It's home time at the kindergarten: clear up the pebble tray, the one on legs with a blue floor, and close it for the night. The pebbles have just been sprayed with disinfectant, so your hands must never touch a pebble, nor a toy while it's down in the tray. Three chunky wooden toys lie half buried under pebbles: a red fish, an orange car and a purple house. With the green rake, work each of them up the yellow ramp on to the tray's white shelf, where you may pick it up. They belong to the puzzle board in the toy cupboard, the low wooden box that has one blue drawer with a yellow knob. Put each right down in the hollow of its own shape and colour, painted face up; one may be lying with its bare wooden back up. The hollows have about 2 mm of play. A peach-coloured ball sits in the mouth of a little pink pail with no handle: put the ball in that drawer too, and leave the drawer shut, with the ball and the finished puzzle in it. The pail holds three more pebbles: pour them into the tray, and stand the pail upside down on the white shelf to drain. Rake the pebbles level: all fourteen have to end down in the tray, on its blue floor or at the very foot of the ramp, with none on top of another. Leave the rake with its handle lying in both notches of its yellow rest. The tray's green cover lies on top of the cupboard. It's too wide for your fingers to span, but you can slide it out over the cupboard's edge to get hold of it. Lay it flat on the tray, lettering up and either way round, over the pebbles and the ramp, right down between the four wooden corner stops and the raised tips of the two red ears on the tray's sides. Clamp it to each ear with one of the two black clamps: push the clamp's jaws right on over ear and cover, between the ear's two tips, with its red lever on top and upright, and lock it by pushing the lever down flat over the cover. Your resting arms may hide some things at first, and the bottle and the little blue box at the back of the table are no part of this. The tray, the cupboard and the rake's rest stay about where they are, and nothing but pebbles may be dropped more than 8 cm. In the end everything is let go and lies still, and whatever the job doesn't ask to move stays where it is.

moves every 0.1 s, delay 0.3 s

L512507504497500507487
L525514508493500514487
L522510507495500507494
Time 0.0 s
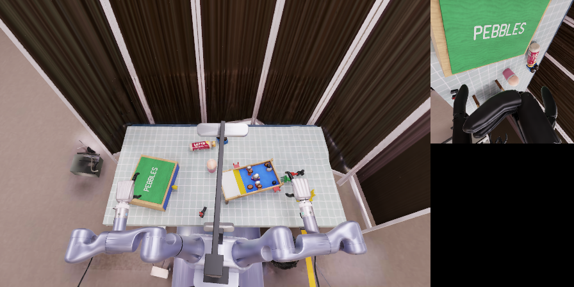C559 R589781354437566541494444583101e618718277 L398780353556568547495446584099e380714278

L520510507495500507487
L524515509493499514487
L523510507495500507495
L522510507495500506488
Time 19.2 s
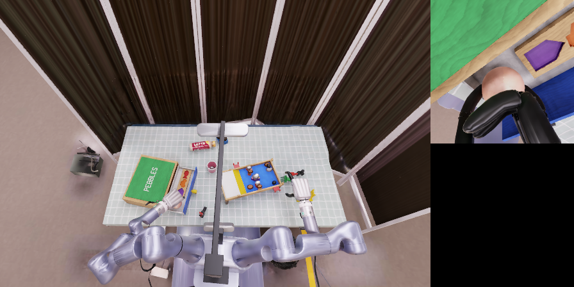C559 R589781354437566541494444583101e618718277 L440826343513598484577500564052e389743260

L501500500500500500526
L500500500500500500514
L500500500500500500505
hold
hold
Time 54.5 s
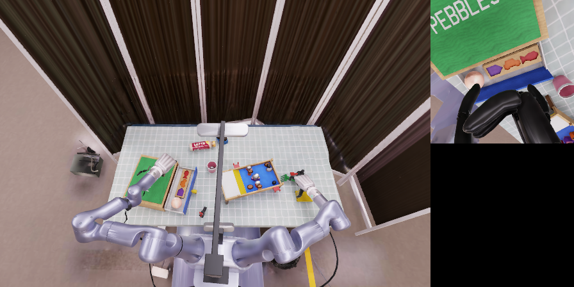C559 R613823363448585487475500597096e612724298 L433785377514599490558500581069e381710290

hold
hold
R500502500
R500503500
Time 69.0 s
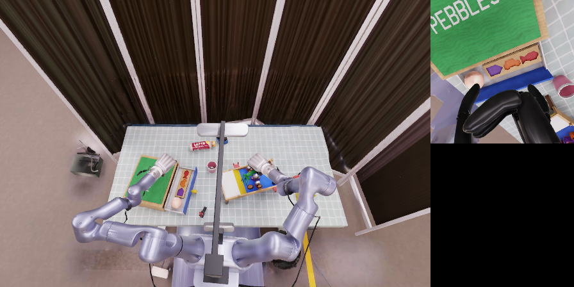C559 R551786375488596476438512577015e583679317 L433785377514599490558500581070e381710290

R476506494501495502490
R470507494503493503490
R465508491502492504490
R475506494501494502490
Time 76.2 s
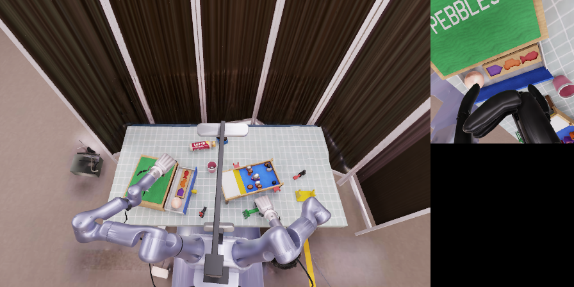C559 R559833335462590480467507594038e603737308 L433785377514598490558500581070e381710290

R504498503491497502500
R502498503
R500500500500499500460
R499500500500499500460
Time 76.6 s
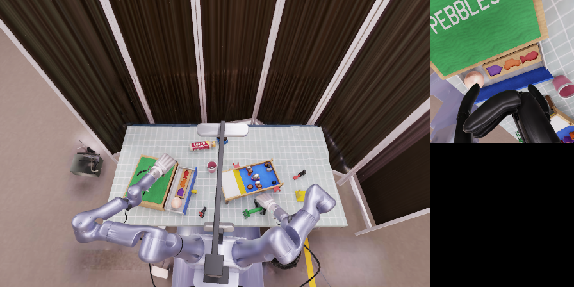C559 R560832335456580460462524589038e602722315 L433785377514598490558500581070e381710290

R500500500500500500486
R500500500500500500485
R500500500500500500485
hold
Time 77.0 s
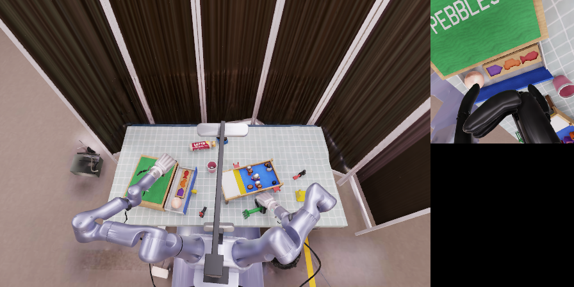C559 R560832336456580459461525589019e602719315 L433785377514598490558500581070e381710290

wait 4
R500484500
R500467500
R501459503
R502460503
R502461506501500499490
R502462509502500499490
R501464520504500498490
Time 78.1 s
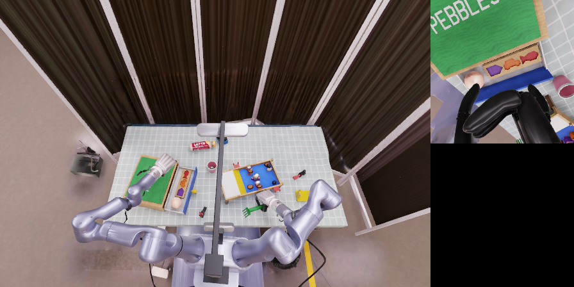C559 R560819336456579458461525589020e602708314 L433785377514598490558500581070e381710290

R501466529505501498490
R500469538506501498490
R501471543507501497490
R501476542507501495490
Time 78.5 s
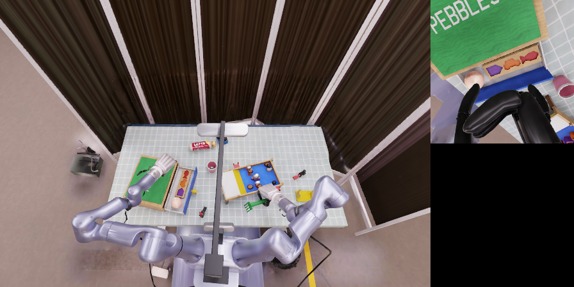C559 R560803343457582462462522590020e599691312 L433785377514598490558500581070e381710290

R501480537505501494490
R499487525503501495490
R500489527503501492490
R501491528502502490490
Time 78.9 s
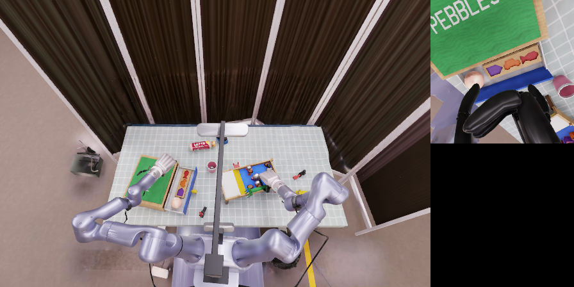C559 R561795357461587469465517592020e593683312 L433785377514598490558500581070e381710290

R498493521502502493490
R499497516501502492490
R501498517500502489490
R498497519500502490490
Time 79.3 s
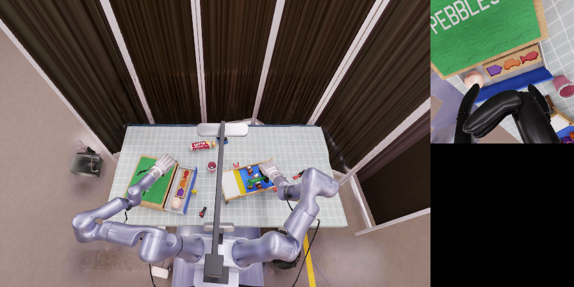C559 R562790367470592473469518593020e584678316 L433785377514598490558500581070e381710290

R497499510500501495490
R499500508500500495490
R502500509500501494490
R499499509500501495490
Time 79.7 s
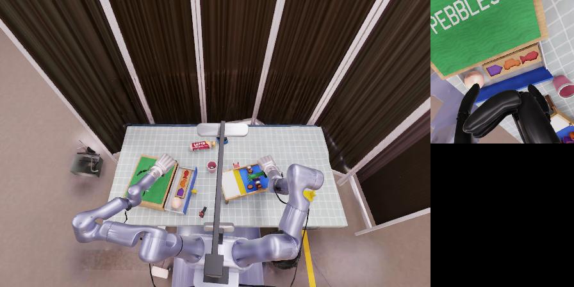C559 R562789374481595474475521594020e572676320 L433785377514598490558500581070e381710290

R499499507500501495490
R500499507500501495490
R500500508500500495490
R500500507500500496490
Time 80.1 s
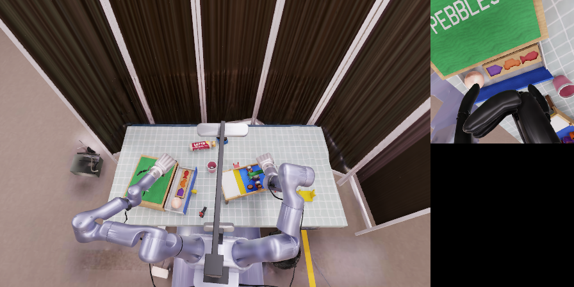C559 R563789377488596474478523595020e566676322 L433785377514598490558500581070e381710290

R499500504
hold
hold
hold
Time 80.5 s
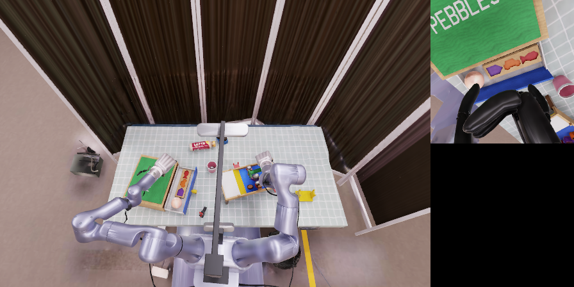C559 R563789380493596474480524595020e560676323 L433785377514598490558500581070e381710290

hold
R501507501499501499490
R503515501498501498490
R503520500
R504522500
R510514503
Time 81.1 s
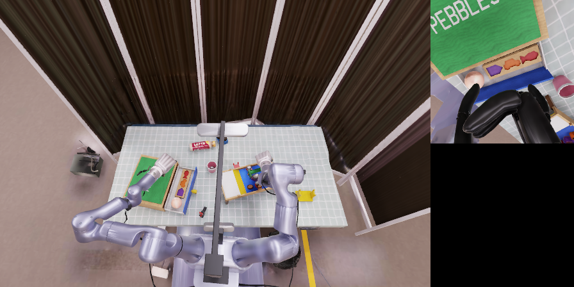C559 R563790380494596473481525595020e559678324 L433785377514598490558500581070e381710290

R515505504
R519500506
R519500506
R519500506
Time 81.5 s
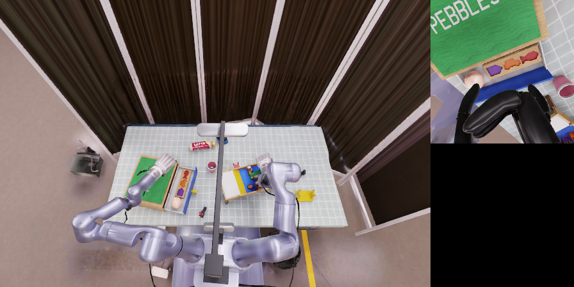C559 R567797381495596472481527594020e560683328 L433785377514598490558500581070e381710290

R519499505
R519499505
R519499505
R519500505
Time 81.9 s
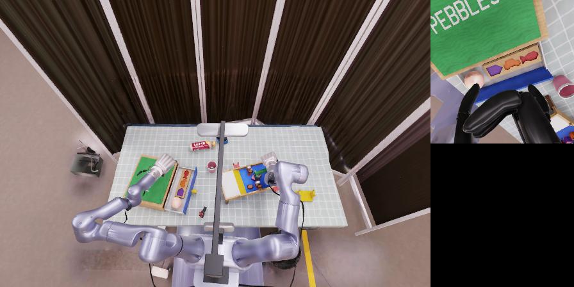C559 R574797383495596472481527594020e566684327 L433785377514598490558500581070e381710290

R519499506
R518498505
R516496505
R500489504
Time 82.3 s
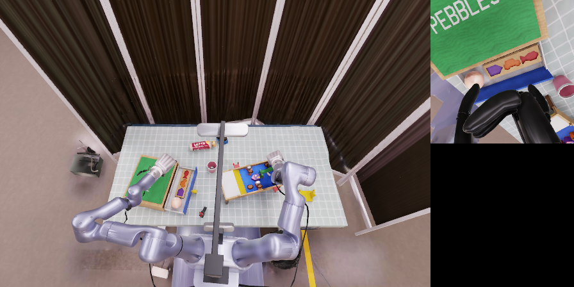C559 R581797385495596472481527594020e572685326 L433785377514598490558500581070e381710290

R484483504
R469488506
R465496506
R468501505
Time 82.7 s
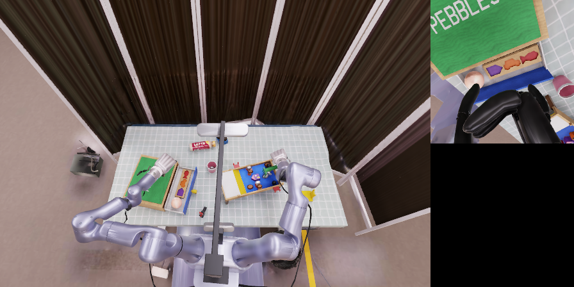C559 R584794386495596472482527595020e574684325 L433785377514598490558500581070e381710290

R469500506
R466500506
R468500505
R474505504
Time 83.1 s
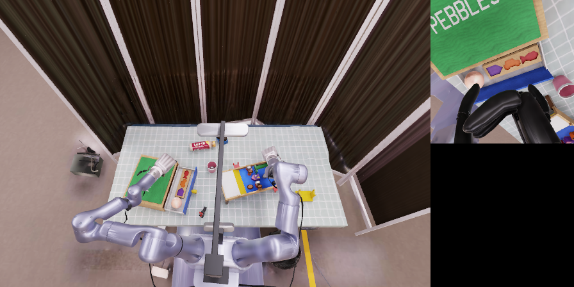C559 R572792389494596472481527595020e562681326 L433785377514598490558500581070e381710290

R478510505
R491513504
R505512503
R516507503
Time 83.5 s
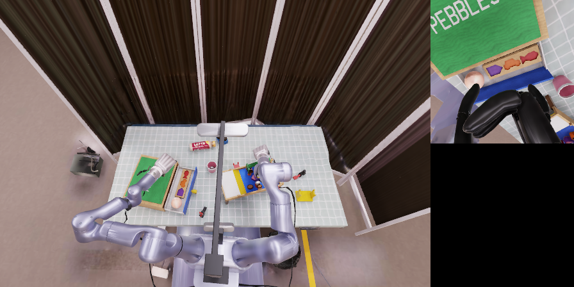C559 R560793391495596472481526595020e551683328 L433785377514598490558500581070e381710290

R517503505
R519500506
R519499506
R519499505
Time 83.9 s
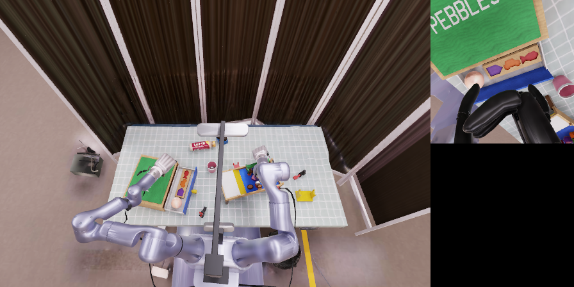C559 R562797393495596472481527594020e552686330 L433785377514598490558500581070e381710290

R519499505
R519500505
R519500506
R519499506
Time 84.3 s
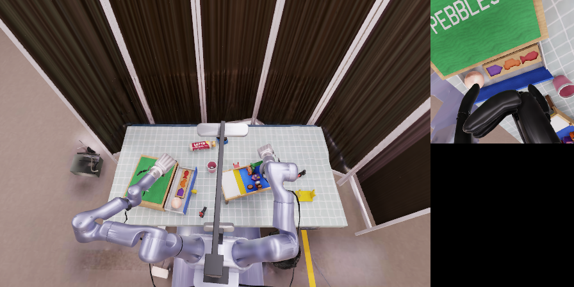C559 R570797395495596472481527594020e559687330 L433785377514598490558500581070e381710290

R520499505
R519499505
R519499505
R508490499
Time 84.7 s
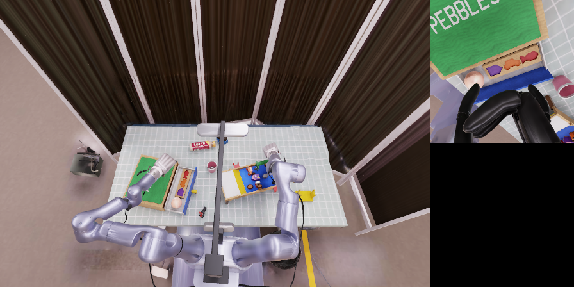C559 R577797397495596472481527594020e566688330 L433785377514598490558500581070e381710290

R498481492
R487486482
R484494474
R485499473
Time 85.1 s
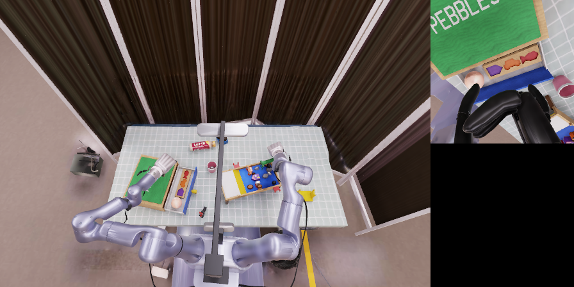C559 R582795397495596472481527594020e570688328 L433785377514598490558500581070e381710290

R485498475
R484498473
R485499474
R485498475
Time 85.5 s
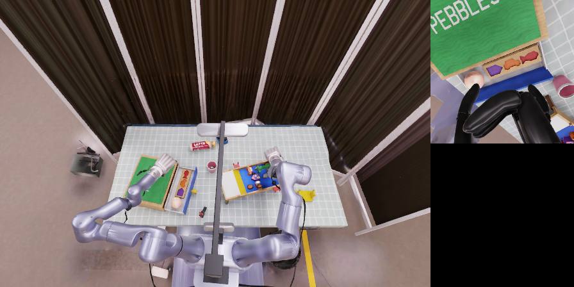C559 R576793387495596471481527594020e566681326 L433785377514598490558500581070e381710290

R484498472
R485499474
R488504480
R490510483
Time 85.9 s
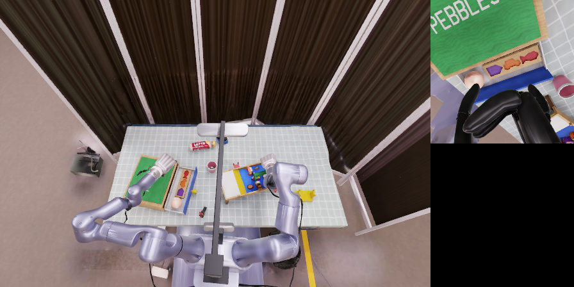C559 R569793376495596472481527595020e562679325 L433785377514598490558500581070e381710290

R499512490
R508511498
R515506504
R518502505
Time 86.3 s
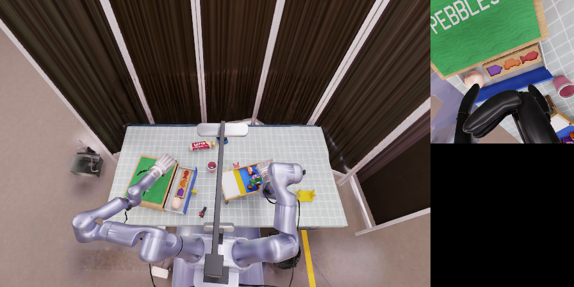C559 R565795368495596472481527594020e559680326 L433785377514598490558500581070e381710290

R520500506
R520499506
R519499505
R520499505
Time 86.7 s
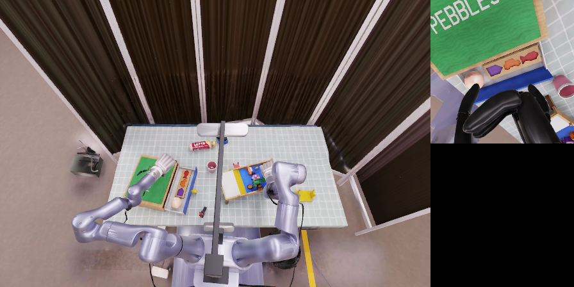C559 R571797369495596472481527594020e564682327 L433785377514598490558500581070e381710290

R520500505
R520500505
R519500505
R520499506
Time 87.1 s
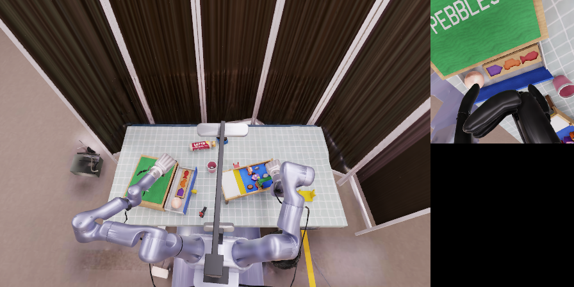C559 R578797371495596472481527594020e570682325 L433785377514598490558500581070e381710290

R519498506
R518498505
R504489505
R491479504
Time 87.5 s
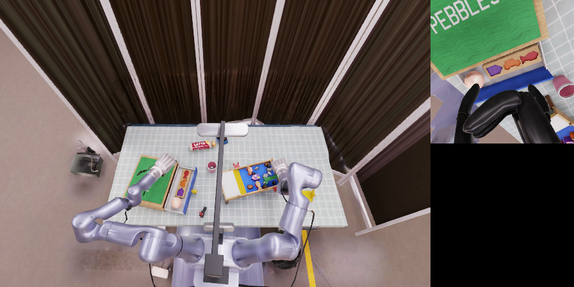C559 R586797373495596472481527594020e576682323 L433785377514598490558500581070e381710290

R483482507
R484491507
R486496505
R488497503
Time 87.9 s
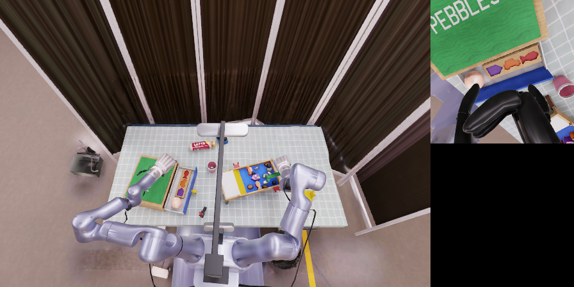C559 R587792375495596472481526595020e576679321 L433785377514598490558500581070e381710290

R491498503
R492499503
R493499502
R493498503
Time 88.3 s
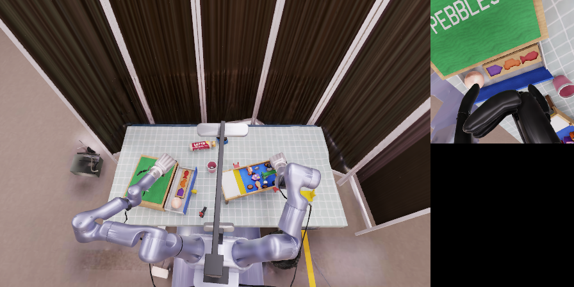C559 R581790377495596472481526595020e571677321 L433785377514598490558500581071e381710290

R493498503
R495499502
hold
hold
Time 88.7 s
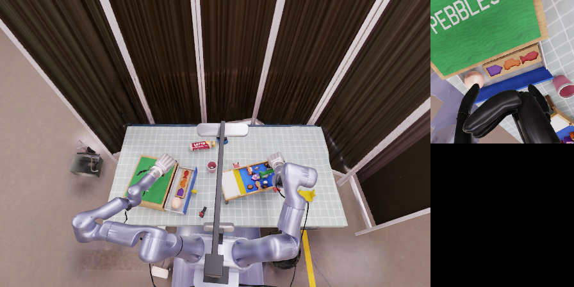C559 R579789378495596472481526595020e569676322 L433785377514598490558500581071e381710290

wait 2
R506508511501500501490
R512516523
R510513516
R502516504
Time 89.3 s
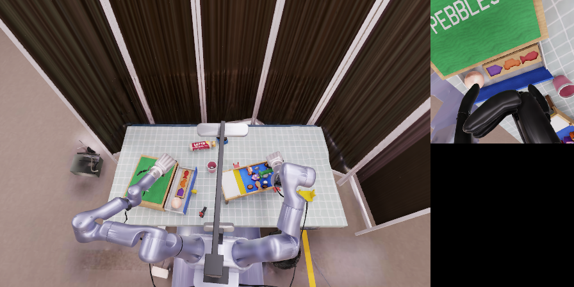C559 R578790380495596473481526595020e568677322 L433785377514598490558500581071e381710290

R499521499
R500520499
R501515500
R499511501
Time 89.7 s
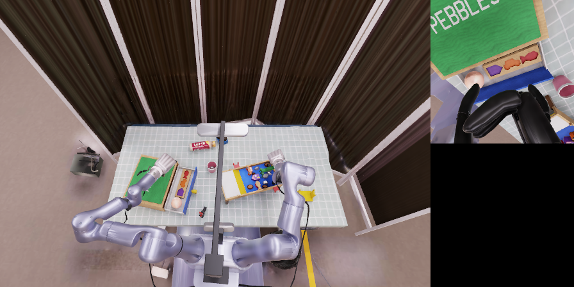C559 R581796385494596473481525595020e570683326 L433785377514598490558500581071e381710290

R496509499
R489505497
R483502495
R480500495
